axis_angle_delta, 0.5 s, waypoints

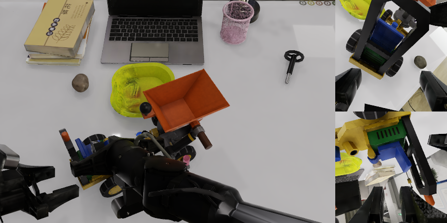R 306 72 178, 62 51 -59, -44 85 28, 19. L 261 165 117, 47 -73 -49, -60 -67 43, 75. Camera 6 -37 726, 56 -1 -83, -1 -100 0

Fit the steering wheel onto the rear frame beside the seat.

right position: -0.5 0.6 0.0; rotation: 0.70 0.62 0.36 1.4; gripper: 1.8
left position: 0.0 0.0 0.1; rotation: -0.22 0.88 -0.41 0.2
